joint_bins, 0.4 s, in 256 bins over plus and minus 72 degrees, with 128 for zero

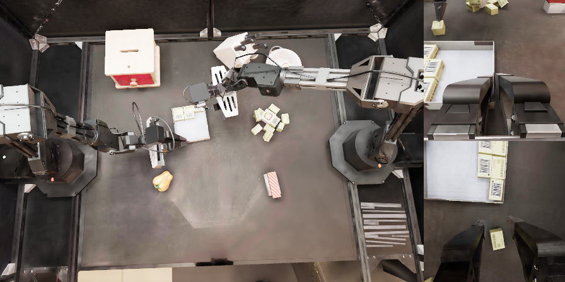R joints -22 20 10 10 37 -45, 170 1 56, 3 39 -92, 96 24 13, 27. L joints 10 14 66 4 -53 1, 53 95 28, 10 -90 -42, -99 -11 1, 1. Camera -146 15 917, 22 -1 -98, -4 -100 0

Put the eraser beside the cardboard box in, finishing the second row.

122 125 131 135 133 115 111 128 128 128 128 128 128 0
